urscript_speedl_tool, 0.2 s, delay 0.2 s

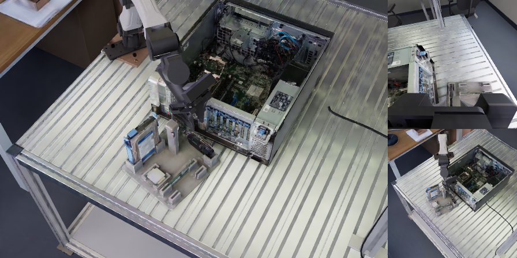R 2 1063 793, 52 71 -46, -69 4 -72, 34. Camera 1235, 0 81 59, 100 0 0

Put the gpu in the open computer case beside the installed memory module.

speedl(in_tool([0.000, -0.002, 0.001, -0.01, 0.00, 0.01]), a=5)
rq_move(139)
